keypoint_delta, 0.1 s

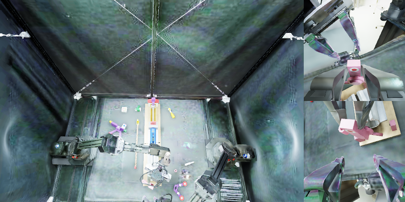R 14 1093 -67, -31 65 70, 86 51 -9, 48. L 22 1076 1, -38 54 -75, -90 -2 44, 24. Camera 1216, 2 89 45, 100 -2 0

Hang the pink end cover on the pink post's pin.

R503490494495494504501502501 L504494502525495484482493506
